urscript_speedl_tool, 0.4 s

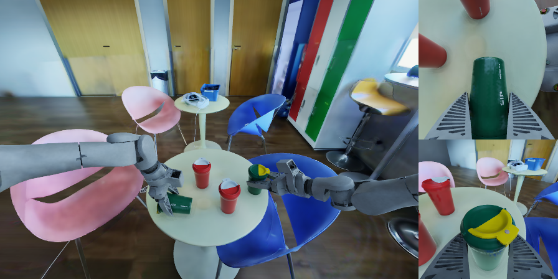R 220 582 563, -52 53 67, 79 0 61, 92. L -154 622 456, 18 98 12, -12 14 -98, 85. Base. Camera 662, 0 54 84, 100 0 0

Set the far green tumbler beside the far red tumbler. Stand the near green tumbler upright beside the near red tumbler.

speedl(in_tool([-0.001, 0.000, -0.001, 0.00, 0.01, 0.00]), a=5) # right
rq_move(76) # right
speedl(in_tool([0.002, -0.001, -0.017, 0.00, 0.00, 0.00]), a=5) # left
rq_move(93) # left
set_base([0.000, 0.000, 0.000])
